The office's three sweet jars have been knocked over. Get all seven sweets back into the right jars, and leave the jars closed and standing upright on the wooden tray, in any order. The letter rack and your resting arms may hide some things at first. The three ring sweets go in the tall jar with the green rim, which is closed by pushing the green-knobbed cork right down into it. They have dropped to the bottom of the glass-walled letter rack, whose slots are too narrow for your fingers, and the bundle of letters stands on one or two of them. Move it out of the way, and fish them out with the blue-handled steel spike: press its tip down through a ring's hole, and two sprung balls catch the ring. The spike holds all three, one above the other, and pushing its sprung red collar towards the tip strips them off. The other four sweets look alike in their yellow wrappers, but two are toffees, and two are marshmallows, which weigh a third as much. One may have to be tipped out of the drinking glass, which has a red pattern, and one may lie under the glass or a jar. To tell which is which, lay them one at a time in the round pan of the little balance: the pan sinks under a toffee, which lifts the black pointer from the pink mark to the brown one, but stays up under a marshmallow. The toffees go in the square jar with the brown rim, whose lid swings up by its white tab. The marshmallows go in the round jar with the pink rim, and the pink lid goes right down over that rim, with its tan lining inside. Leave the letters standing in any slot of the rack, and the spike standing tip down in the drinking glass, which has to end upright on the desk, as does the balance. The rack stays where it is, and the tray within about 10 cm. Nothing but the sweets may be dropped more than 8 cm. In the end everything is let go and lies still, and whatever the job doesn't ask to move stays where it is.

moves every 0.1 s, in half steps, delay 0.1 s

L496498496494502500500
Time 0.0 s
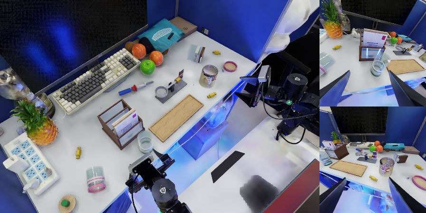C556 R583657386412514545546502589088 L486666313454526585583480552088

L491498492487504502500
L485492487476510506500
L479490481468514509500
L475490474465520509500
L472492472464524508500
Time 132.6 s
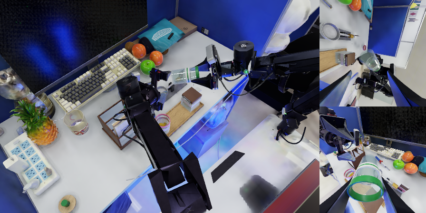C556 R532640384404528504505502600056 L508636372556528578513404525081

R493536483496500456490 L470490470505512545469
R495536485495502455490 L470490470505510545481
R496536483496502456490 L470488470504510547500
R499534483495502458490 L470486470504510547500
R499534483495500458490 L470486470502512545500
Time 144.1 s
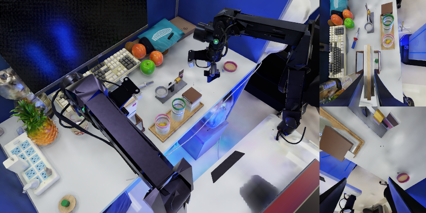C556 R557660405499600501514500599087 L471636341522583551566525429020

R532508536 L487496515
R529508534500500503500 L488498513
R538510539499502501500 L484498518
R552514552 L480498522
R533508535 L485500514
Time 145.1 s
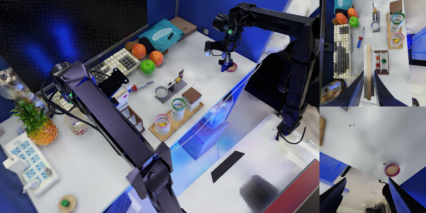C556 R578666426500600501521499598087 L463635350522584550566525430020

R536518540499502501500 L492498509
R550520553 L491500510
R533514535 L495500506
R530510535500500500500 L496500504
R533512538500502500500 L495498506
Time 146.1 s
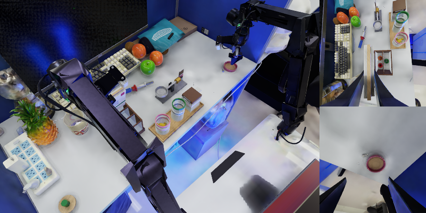C556 R594672443501600500525500597087 L461636352522584550566525430020

R514504515 L497498503
R509504514
R506504511 L497500503
R506504511499500501500
R506502511
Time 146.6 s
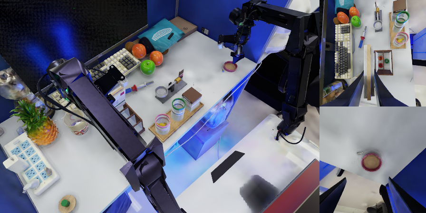C556 R597673446500600500526500597087 L460636353522584550566525429020

R507504507 L497498503
R504502501 L497498503
hold
hold
hold
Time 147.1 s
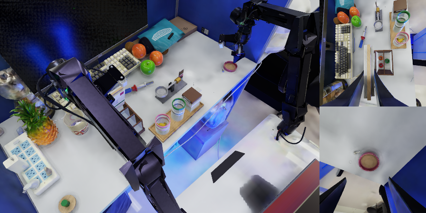C556 R599673448500600500526500597087 L460636353522584550567525430020

L500504500501500501490
L500508500
L499512501
L497514500
L496522502
L496526504
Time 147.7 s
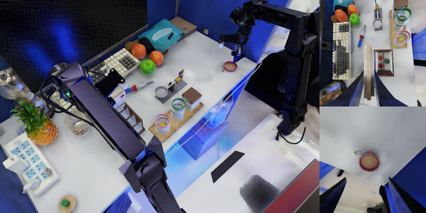C556 R598674448500600500526500597087 L460640353522584550567524430020

L492536509500502500490
L489544512497502497490
L487552515491500492490
L487552515487500488490
L492536509488500489490
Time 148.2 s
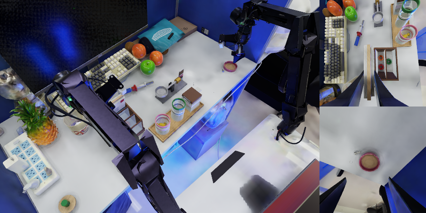C556 R598674448500600500526500597087 L457651355525585547567519428020

L496526504488500487490
L495520506488500487490
L499522504488500487490
L501518501488500489490
L501512501491500492490
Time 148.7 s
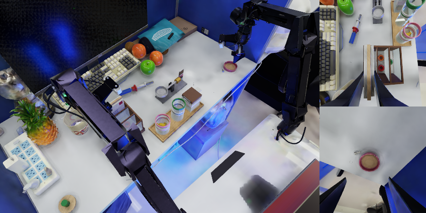C556 R598674448500600500526500597087 L455657358533586539568507427020

L503514500493500493490
L504516498494500495490
L504516498
L504510498
L503506500
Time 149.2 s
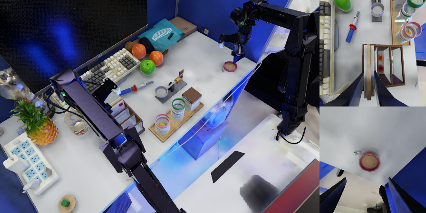C556 R598674448500600500526500597087 L454661358536586535569501427020

hold
hold
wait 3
L503498500499500499525
L501498499499500499525
L501498499499500499520
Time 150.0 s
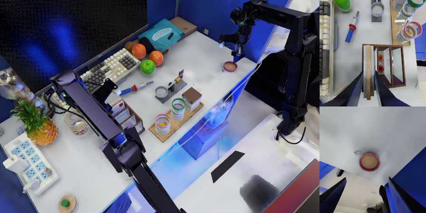C556 R598674448500600500526500597087 L455661358536586535568501427032

hold
hold
hold
hold
hold
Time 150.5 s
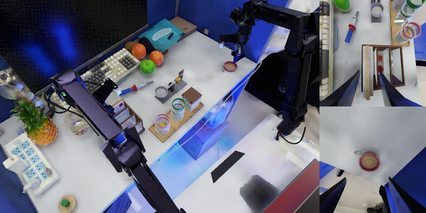C556 R598674448500600500526500597087 L455661358537586535568500427043

R500518500
R500536503
R500550503
R499550504
R499542504
